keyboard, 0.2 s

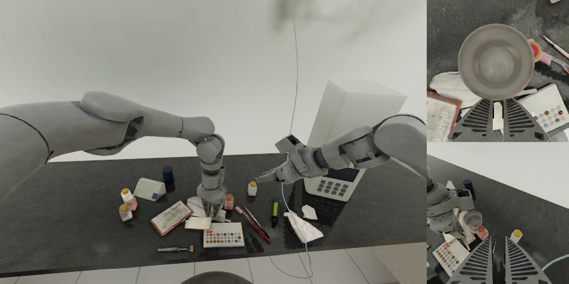R 189 448 501, -42 75 51, 77 0 63, 25. L -2 628 472, 0 100 0, 90 0 -45, 19. Base. Camera 650, 0 50 86, 100 -1 0

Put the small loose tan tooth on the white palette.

L> f3
